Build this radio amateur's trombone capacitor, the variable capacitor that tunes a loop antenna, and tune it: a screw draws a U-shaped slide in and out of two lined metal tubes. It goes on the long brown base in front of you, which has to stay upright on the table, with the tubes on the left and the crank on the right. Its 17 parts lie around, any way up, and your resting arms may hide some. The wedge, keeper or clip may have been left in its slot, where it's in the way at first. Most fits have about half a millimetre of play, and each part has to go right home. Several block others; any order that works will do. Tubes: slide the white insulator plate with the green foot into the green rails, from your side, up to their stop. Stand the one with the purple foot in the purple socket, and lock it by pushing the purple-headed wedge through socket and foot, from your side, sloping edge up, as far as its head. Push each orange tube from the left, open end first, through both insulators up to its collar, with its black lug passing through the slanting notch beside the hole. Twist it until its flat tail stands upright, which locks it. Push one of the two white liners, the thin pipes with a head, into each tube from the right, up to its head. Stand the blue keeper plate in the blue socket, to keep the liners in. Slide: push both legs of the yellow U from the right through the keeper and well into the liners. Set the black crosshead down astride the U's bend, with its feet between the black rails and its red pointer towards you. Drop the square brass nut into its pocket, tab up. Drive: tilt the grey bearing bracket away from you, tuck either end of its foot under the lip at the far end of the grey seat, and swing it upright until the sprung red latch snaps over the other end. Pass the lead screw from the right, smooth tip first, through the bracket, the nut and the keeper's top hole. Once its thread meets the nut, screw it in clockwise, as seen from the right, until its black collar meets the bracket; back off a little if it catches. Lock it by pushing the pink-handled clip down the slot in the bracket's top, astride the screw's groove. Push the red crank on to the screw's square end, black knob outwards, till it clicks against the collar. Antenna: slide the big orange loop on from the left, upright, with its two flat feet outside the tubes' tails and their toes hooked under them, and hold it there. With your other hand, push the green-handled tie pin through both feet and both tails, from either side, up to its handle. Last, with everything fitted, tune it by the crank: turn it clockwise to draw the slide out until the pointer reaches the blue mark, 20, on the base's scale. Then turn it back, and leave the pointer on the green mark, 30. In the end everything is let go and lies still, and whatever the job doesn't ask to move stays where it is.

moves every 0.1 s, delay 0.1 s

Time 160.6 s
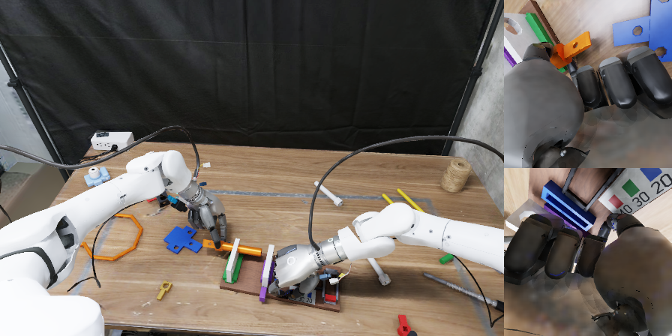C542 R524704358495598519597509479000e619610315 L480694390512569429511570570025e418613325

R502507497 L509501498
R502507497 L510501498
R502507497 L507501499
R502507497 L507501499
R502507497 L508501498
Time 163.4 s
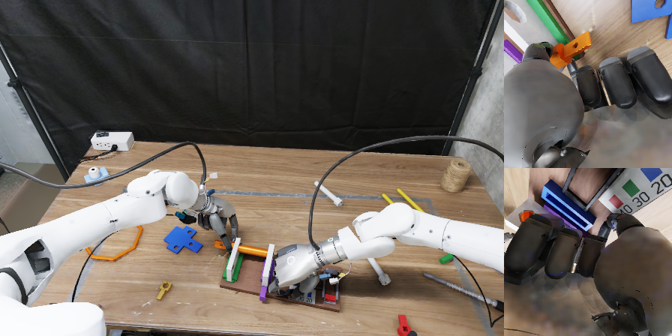C542 R524704359495598519597509479000e619610315 L488694389515588454514544589025e407614313

R502507495 L501501496517500497490
R502507495 L501502496517500496490
R503507496 L501502496517500496490
R503507495 L501501496517500497490
R502507495 L501501496516500497490
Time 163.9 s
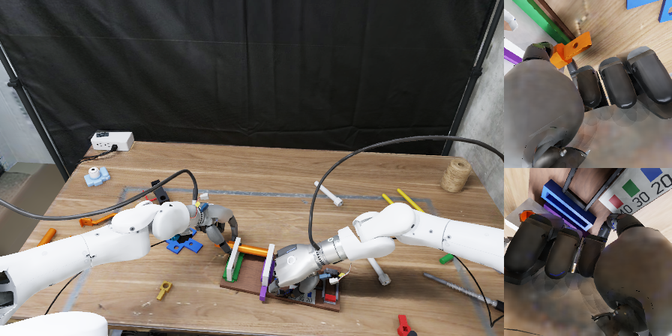C542 R524704359495598519597509479000e619610315 L488694389521596480516516597025e400615303

R502507495 L501502496515501497490
R502507495 L500502496509501498490
R502507495 L499502496
R502507495 L500501498
R503507495
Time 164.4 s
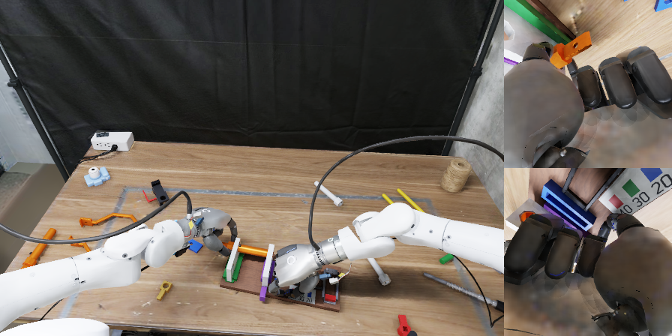C542 R524704359495598519597509479000e619610315 L488694388525597497516499599025e398615297

R503507495
R502507495
R502507496
R502507495
R502507495
R502507495
R502500497
R500492499500500499500 L500500500
R504478500499505503500
R508466502499510507500
R513474504500513508500
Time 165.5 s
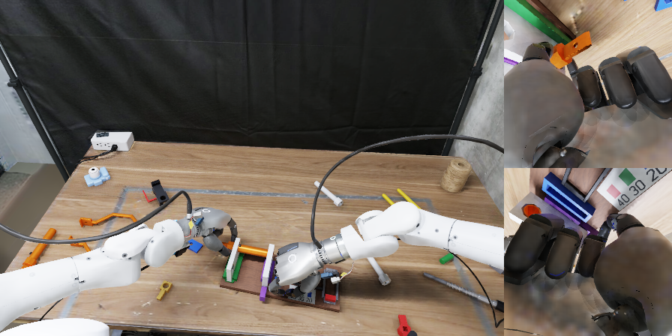C542 R525697358492598518595513473000e623608311 L488694388525597497517499599025e398615297

R513485502500512508500
R514490498498514510500
R515489499498516511500
R518491499498518512500
R518491498497519513500
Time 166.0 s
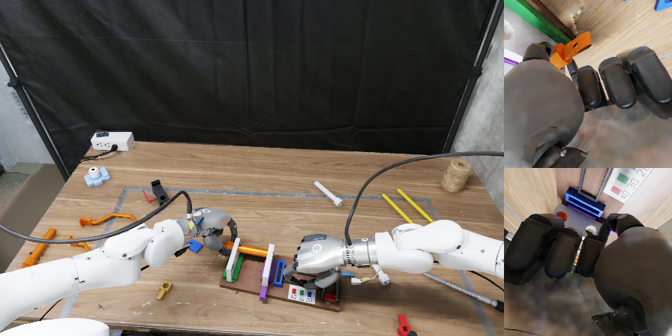C542 R531689359478595521581529449000e633604296 L488694388524597497517499599025e398615297

R521492497497521514500
R522494497497523515500
R523498494496523515500
R522499493496522515500
R519500494496519513500
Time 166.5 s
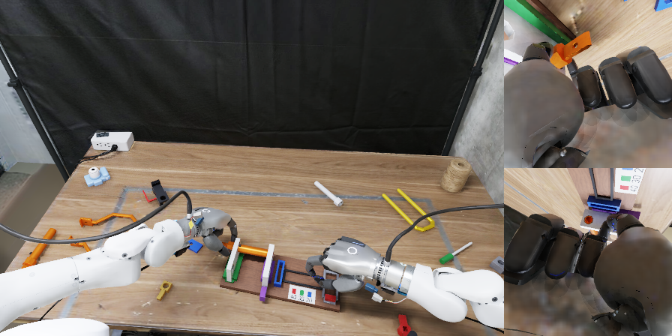C542 R541683360462588530545545423000e639601281 L488694388524597497517499599025e398615297

R516502494496517511500
R514501496497516511500
R514501495497516511500
R515502495497517511500 Le501505497
R515503495497517512500 Le501505497
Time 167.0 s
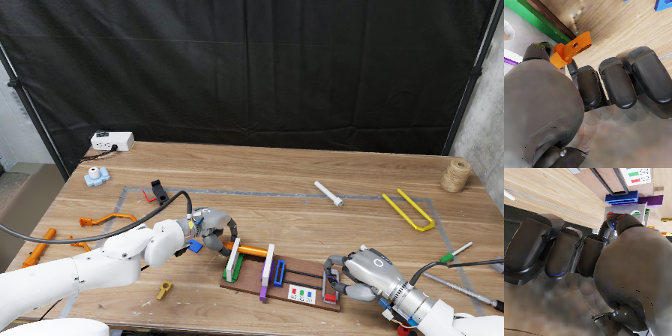C542 R549682359455580539509548413000e639601274 L488694388524597497517499599025e398615297

R515501496497517512500
R514503496497518513500
R513502496497518513500
R512503495496517513500e496525467
R514500497497518512500
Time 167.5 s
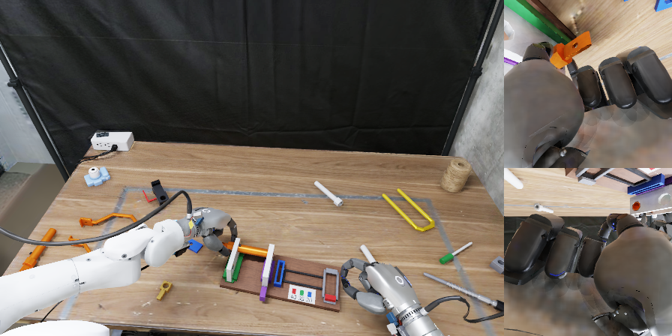C542 R557682358452572550474543413000e638607269 L488694388524597497517499599025e398616296

R519498499497521514500e490533442
R524497499497524515500e487534437
R531498500496526515500e484533434
R536500500495527514500e482528437
R536501499495525511500e482523445
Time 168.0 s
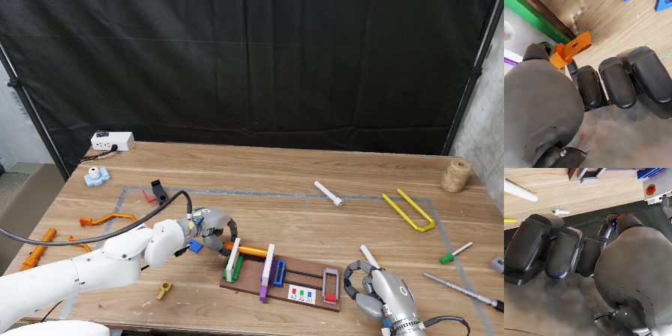C542 R560681359452565559449534421000e634617255 L488694388524597497517499599025e398616296

R534500500493524511514
R532498504492526512511
R533498506489525508527e474522463
R534500507485522504520
R535503510484519501524
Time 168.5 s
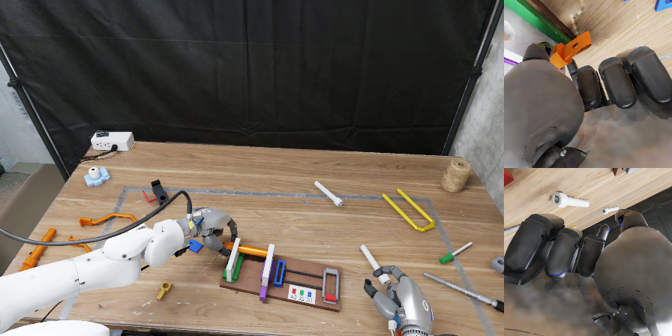C542 R579684359471572564414510450026e621630236 L488694388524597497517499599025e398616296

R533505512485516499516e471528494
R533518514484516499508e462537502
R536529514483518499500 Le501505497
R522519511490510500500 Le501505497
R507503508498503500500
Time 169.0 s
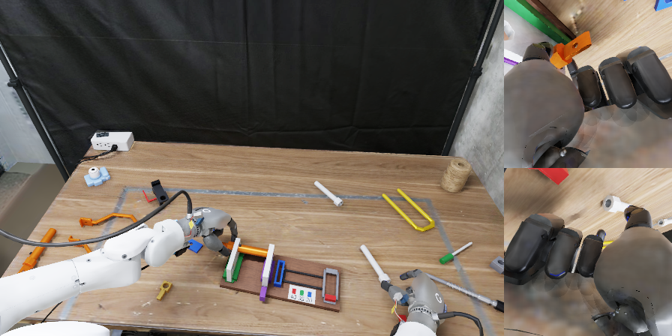C542 R593694363486587547404500471040e609642236 L488694388524597497517499599025e398617295

R502499501e495503498
Re495502497
R500503498
R501502499
R501502499
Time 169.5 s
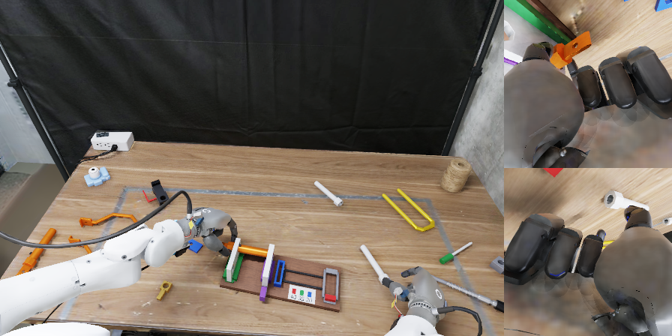C542 R594693364486587548404501472040e607644238 L488694388525597497517499599025e398617295

R501502499
R501502499
R501502499
R501501499
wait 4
R499510505
R498518510
R497518510
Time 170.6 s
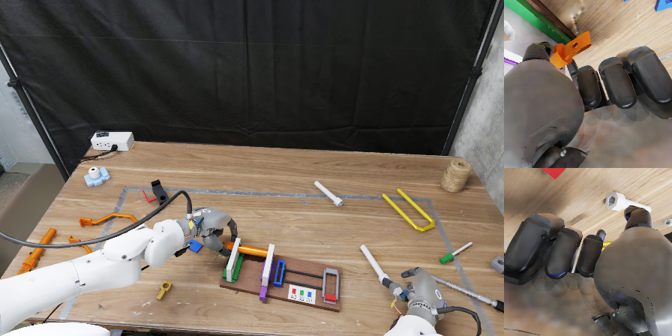C542 R594697365487587548404501472040e606645239 L488694388525597497517499599025e398617295

R497514509e483510500
R497512508e481510497
R496514505
R497510505
R498506504
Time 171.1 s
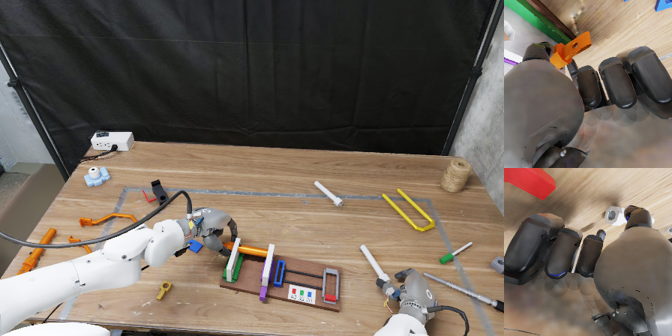C542 R593702369487587547404501472040e601648240 L488694388525597497517499599025e398617295

R498505504
R498506504e490505498
R497507504e488505498
R497507502
R499504502500500501487
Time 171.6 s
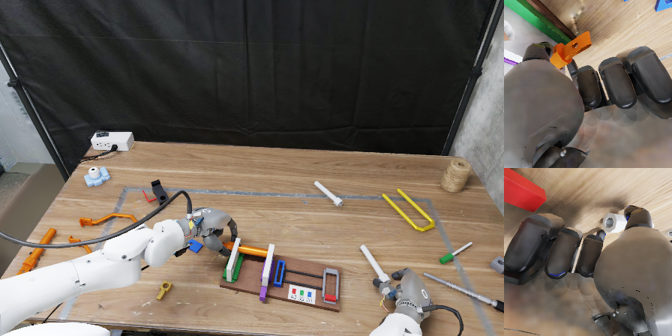C542 R593705370487587547404501472040e598650241 L488694388525597497517499599025e398617295

R499501502501500501487
R499500501501500500480
R500500500500500500487
hold
hold
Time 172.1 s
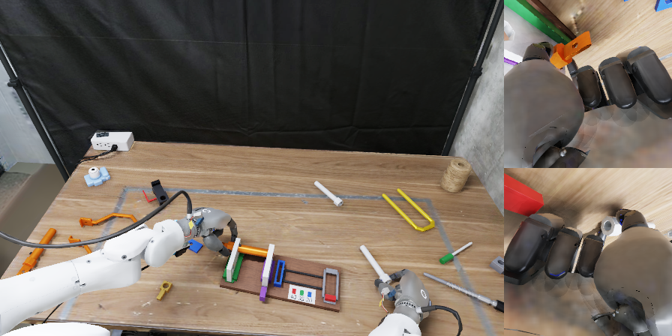C542 R592706371486587548404500472021e598650241 L488694388525597497517499599025e398617295

hold
R500500500500500500482
R500500500500500500482
R500500500500500500482
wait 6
R499487500
R499473500
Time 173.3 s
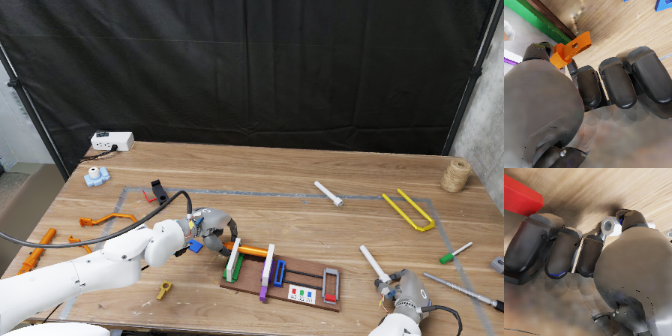C542 R592705370486587548404500472021e598650241 L488694388525597497517499599025e398617295

R491470502501493500490
R484477503501487500490
R479487501501483500490
R476490501501481500490
R474494500501479500490
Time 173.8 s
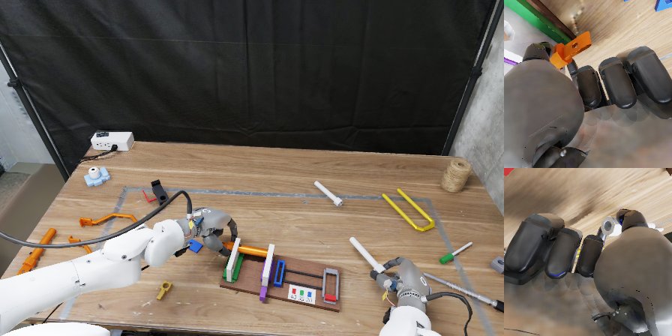C542 R584695372475586544412499452021e609643241 L488694388525597497517499599025e398617295

R472495501501478499490
R472496500500477499490
R472497501500477499490
R474496502501478500490
R473497502501478500490
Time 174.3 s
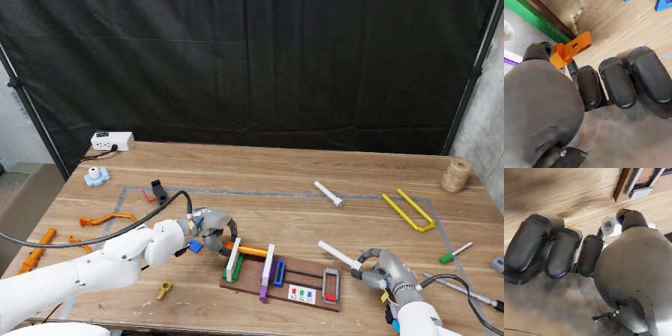C542 R569693372460585533435499424021e623632245 L488694388525597497517499599025e398617295

R474497503501478499490
R474496503501478499490
R476498503501480499490
R479499503501483500490
R478508504501487500490
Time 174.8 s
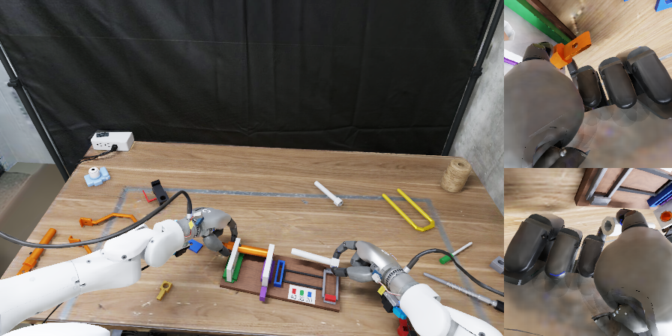C542 R554691373450585516469500405021e629626254 L488694388525597497517499599025e398617295

R476516504500489500490
R483512502500494500490
R493504502
hold
hold
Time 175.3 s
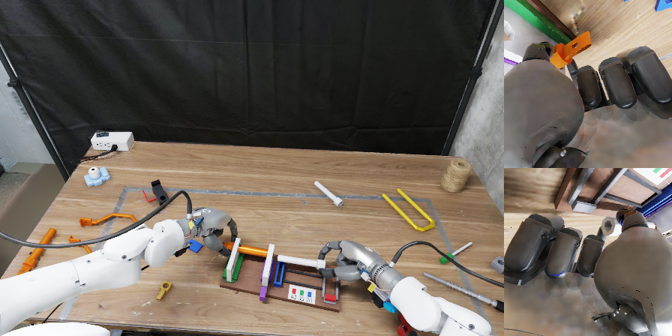C542 R548695375449585512478500402021e628629259 L488694388525597497517499599025e398617295

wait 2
R497500501500502500490
R494499502500504500490
R492498501500504501490
R494498500
R498500499
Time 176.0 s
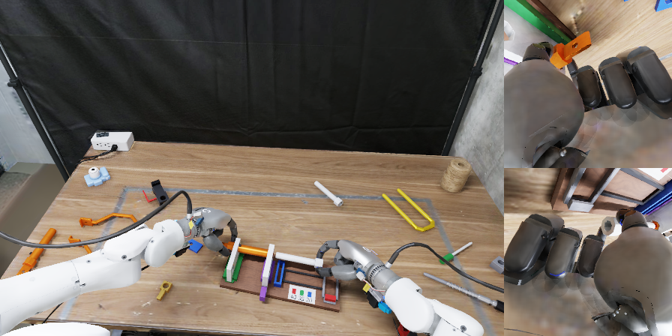C542 R547694376449585514474500403021e627631259 L488694388525597497517499599025e398617295

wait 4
R499501499
R498501500
R496500500
R496500501
R495499502
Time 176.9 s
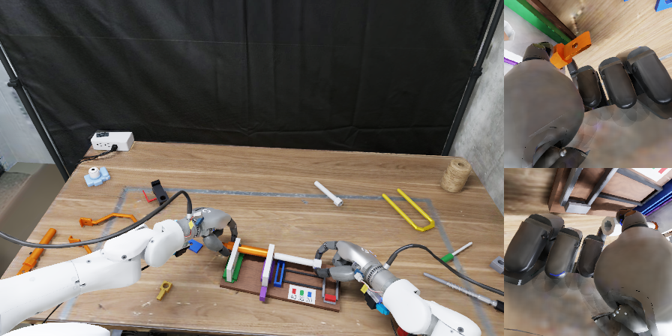C542 R546695375449585514474500404021e626631258 L488694388525597497517499599025e398617295

R495499501
R497499501
hold
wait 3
R496500500499500500490
R494500501
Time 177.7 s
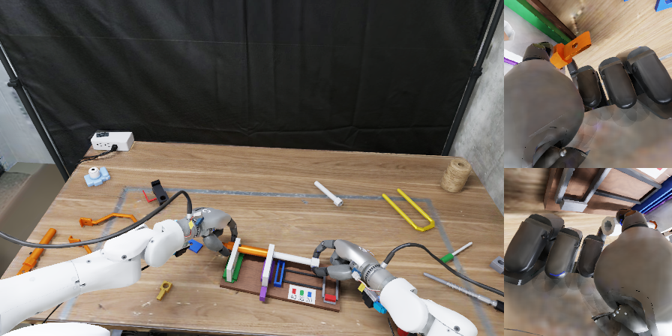C542 R545695376449585514473500404021e625632259 L488694388524597497517499599025e398617295

R492499501
R494499501
R494499501
R493500501
R492500501
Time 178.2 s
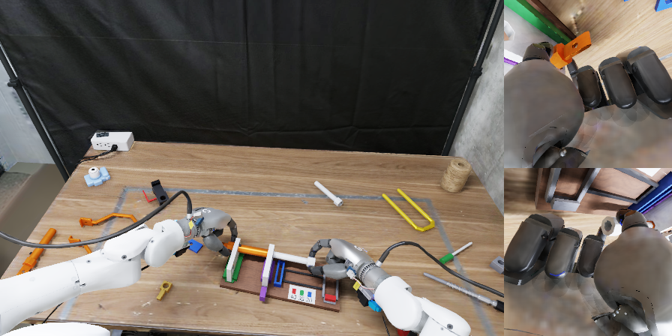C542 R542695377449585514473500404021e624634260 L488694388524597497517499599025e398617295

R492500501
R493499501
R493499501
R492499501
R500500500
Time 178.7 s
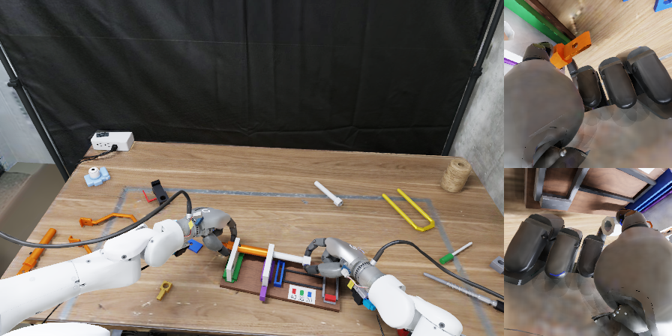C542 R539695377450585514473500404021e622636261 L488694388524597497517499599025e398617295

R500500500
hold
hold
hold
R497499500
R494498501
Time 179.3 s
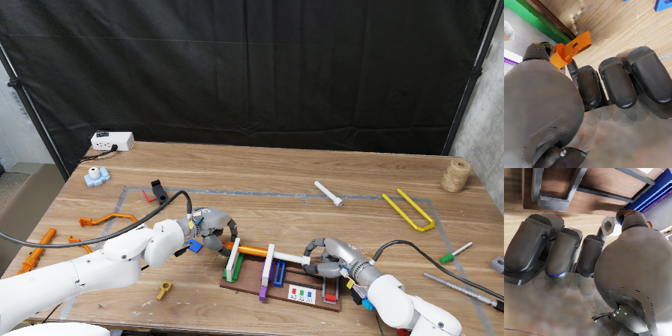C542 R539695377449585514473500404021e622636261 L488694388524597497517499599025e398617295

R495498501
R494498501
R492498501
R490498501
R489498501
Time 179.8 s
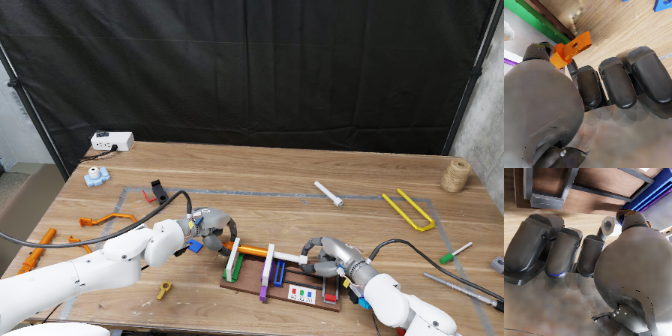C542 R537695378450585514473500404021e621637262 L488694388524597497516499599025e398617295

R491498500
R492498500
R491498501
R489498501
R489498501
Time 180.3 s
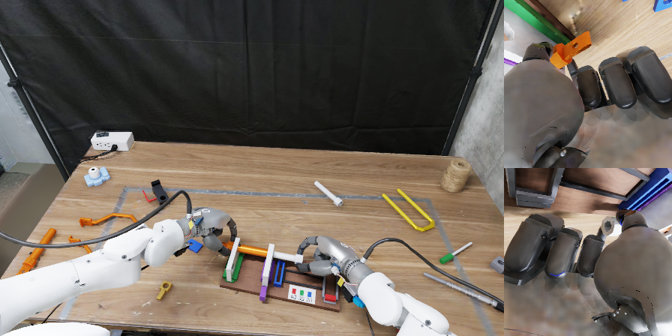C542 R534695379450585514473500404021e619639263 L488694388524597497516499599025e398617295

R492498500
R492498500
R490498501
R489498501
R490499501
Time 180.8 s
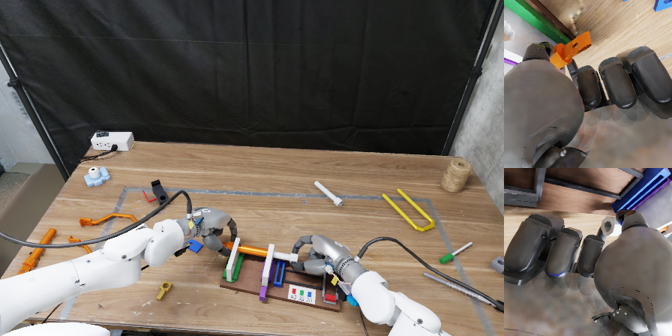C542 R531695379450585514473500404021e617641265 L488694388524597497517499599025e398617295

R494499501
R494499501
R493499501
R491499501
R491499501
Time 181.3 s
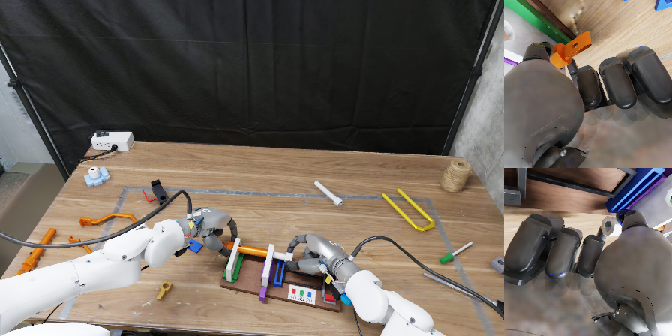C542 R527695380449585514473500404021e616642266 L488694388524597497517499599025e398617295

R494499501
R494499501
R492499501
R491499501
R491499501
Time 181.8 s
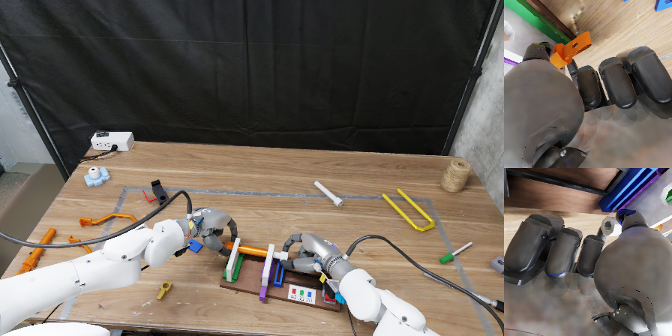C542 R524695381449585514473500404021e613644267 L488694388524597497517499599025e398617295

R494499501
R494499501
R493499501
R493499501
R493500501
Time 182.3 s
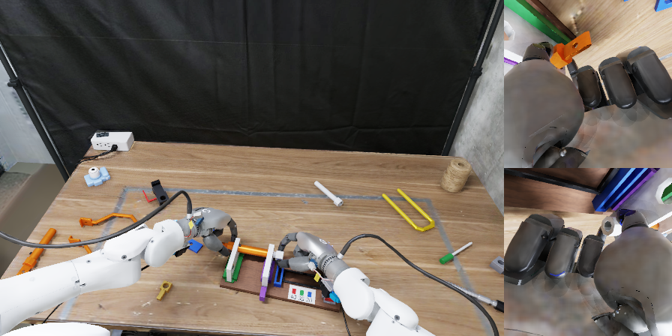C542 R521695381449585514473500404021e612645268 L488694388524597497517499599025e398617295

R495500501
R498499500
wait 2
R499499500
R497499500
R497499500
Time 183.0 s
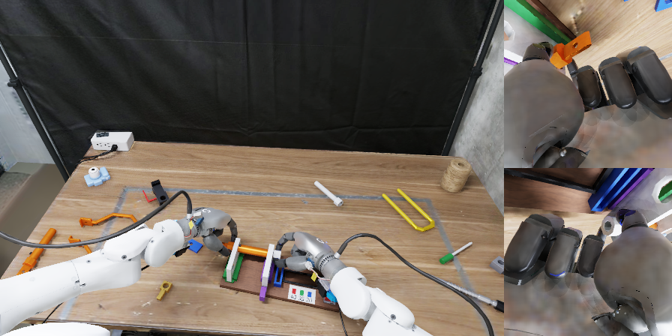C542 R520695382449585514473500404021e611646269 L488694388524597497517499599025e398617295

R498499500
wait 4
R499500500
R500500500
R500500500500500499514 L500500500500500500514
L500500499
R500500499500500500524 L500500499500500500523
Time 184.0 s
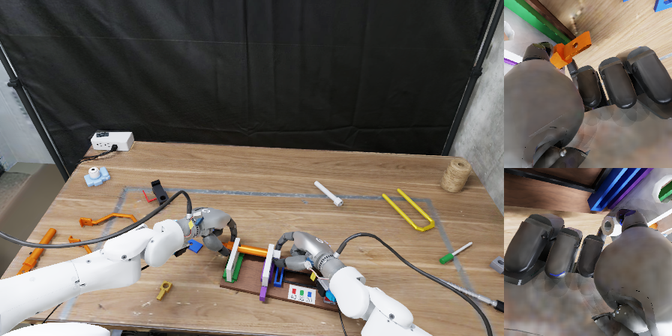C542 R520695382450585514473500404026e610646269 L488694388524597497517499599031e398617295

R500501499500500500513 L500500499500500500513
R499500498500500500509 L501500498500500500508
R499499497 L501499498
R504489495 L498485498
R510479494 L495472498
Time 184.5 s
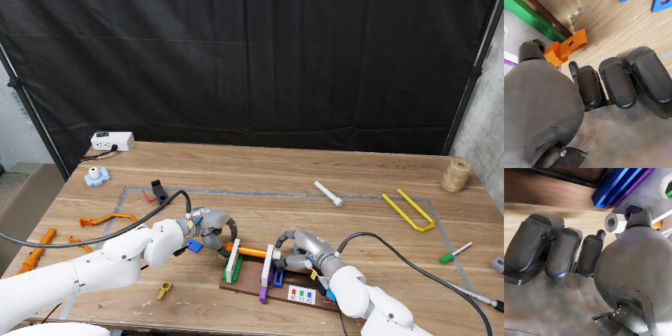C542 R520693382450585514473500404040e612644269 L487693388524597496516500599043e397616295

R517479491501498497500 L487468503499498500500
R523486489501497493500 L478472508497495501500
R522502480501493487483 L460488514493487504500
R520513474502490482483 L449499518490482505500e498496497
R519521468501489479480 L444505518488480505500e500501499
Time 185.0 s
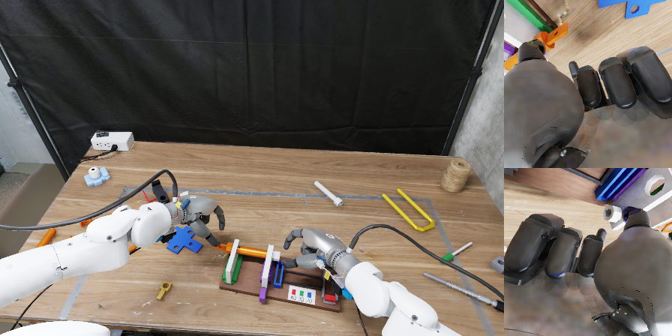C542 R527688374462592512483506402025e621637268 L474684391522597489502511599043e394610294

R517522466501488479489 L444508517488479504500
R516521466502488480483 L445509516488479504500
R517522467501488480488 L445506517489480504500
R511515478500493487500 L444503516491480504500
R506506492500498495500 L443502513493480505500
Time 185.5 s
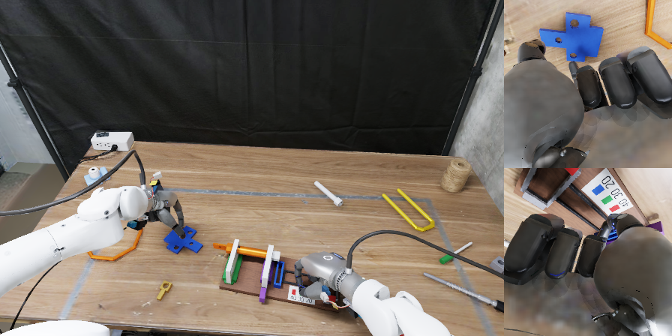C542 R533697359490599509505509401000e628629268 L447689399521595477466529589043e395610296

R504502500 L442503507495481506500
R505502502 L441502503496481507500
R505502502 L439502498498481508500e499502496
R505502501 L437501496499482508500e499502494
R505502501 L439504492499482508500
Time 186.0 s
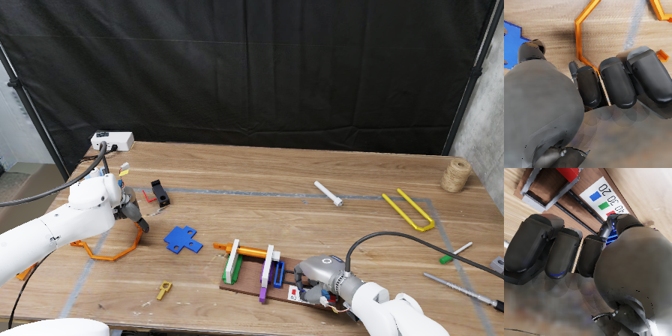C542 R532697358491599509505509401000e628629268 L422689401518596477439529574043e395609297

R505503501 L438505490499482508500
R505502501 L438502488501482508500
R504502501 L438502486503481508500
R504502501 L440503480505481507500
R504502501 L442504476506482505500
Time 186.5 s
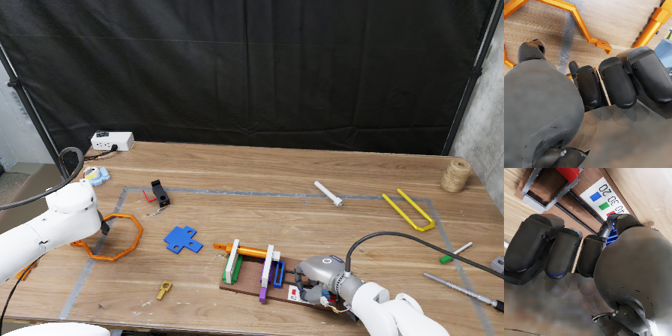C542 R533697358491599509505509401000e628629268 L391690397512598487415517550043e394610292

R505502501 L442504470507482505500
R505502501 L443504466509482505500
R504502501 L444505463509482504500e501521462
R503502501 L445508461509482503500e505526462
R503502501 L445510459509482503500
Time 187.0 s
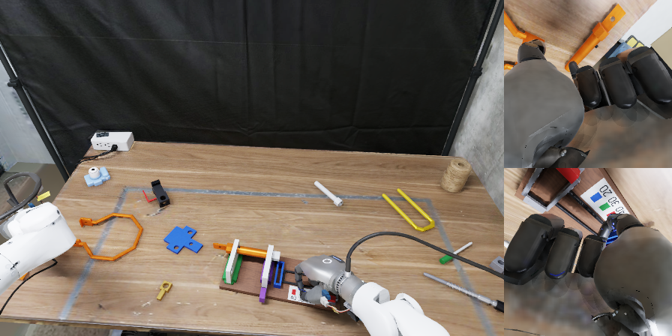C542 R533697358491599509505509401000e628628268 L364689386506599508403503524043e394616280

R503502501 L445510459509482503500
R503502501 L466507473505488502500
R503501501 L487505487501495500500
R502501501 L498501498
L498499499
